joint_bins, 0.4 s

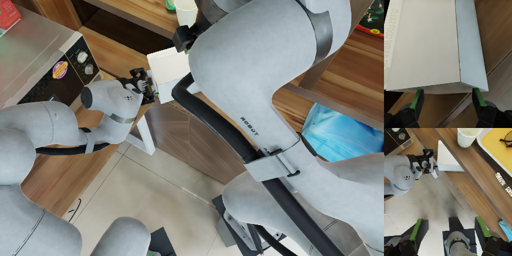R joints 2 -58 5 -124 0 91 10, 282 -175 603, 43 -3 -90, -4 -100 2, 74. L joints 34 55 -63 -125 -21 186 131, 584 -127 95, 29 -71 -64, -86 11 -51, 72. Camera -64 38 1037, 38 -20 -90, -47 -88 0

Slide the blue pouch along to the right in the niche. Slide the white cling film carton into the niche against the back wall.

128 128 128 128 128 128 128 224 120 128 129 129 125 134 125 216
